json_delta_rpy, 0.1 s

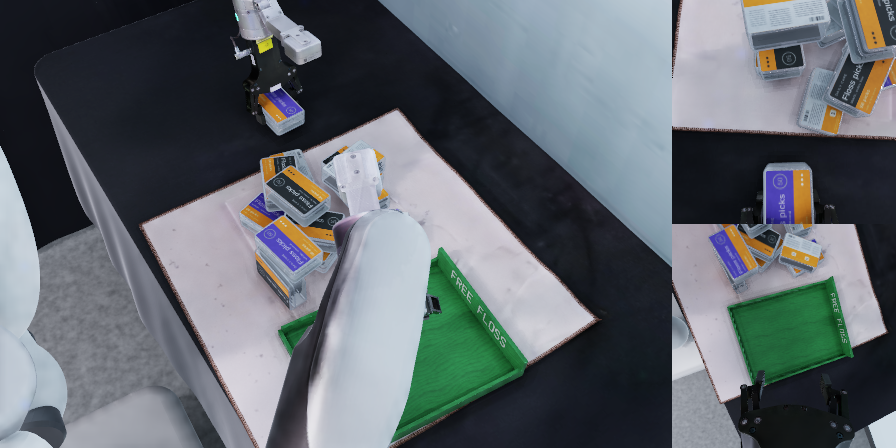R 403 -195 205, 28 29 -91, 92 -34 17, 69. L 508 324 38, 3 -27 -96, -99 -13 0, 58. Camera 141 -550 932, 30 54 -79, 88 -48 0

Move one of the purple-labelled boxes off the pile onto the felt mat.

{"left": {"grip": 0.24}}
